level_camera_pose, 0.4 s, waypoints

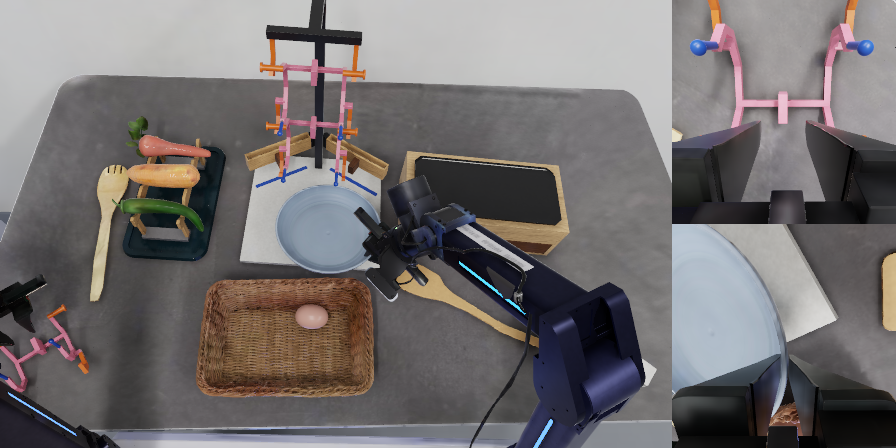R 91 787 366, -40 89 21, 69 44 -57, 6. L -488 794 216, 14 98 -18, -80 0 -60, 30. Camera 860, 3 88 48, 100 -4 0
R523697341460589521569544443006 L378698304514598482420500440030

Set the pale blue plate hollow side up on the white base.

R521701348461588526571547448000
